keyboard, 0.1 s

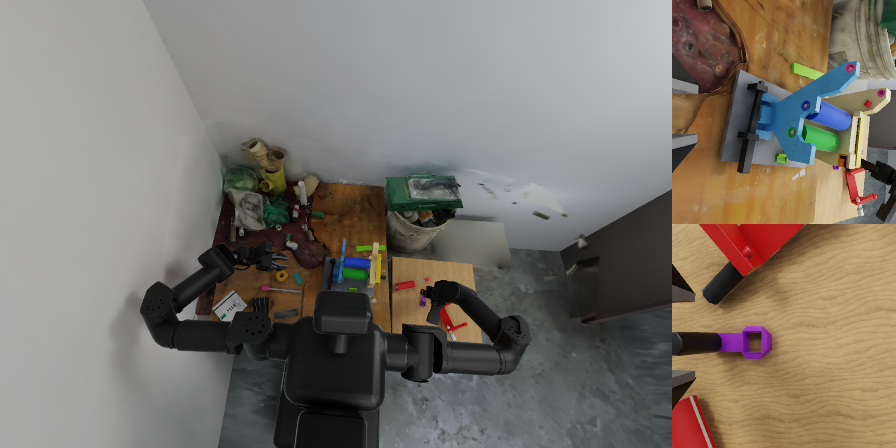R 470 1384 357, 7 97 23, -96 0 28, 49. L -197 1203 443, 77 63 8, 11 0 -99, 30. Camera 1424, 2 88 47, 100 -2 0

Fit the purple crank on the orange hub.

R> a6 f6 s14 k1
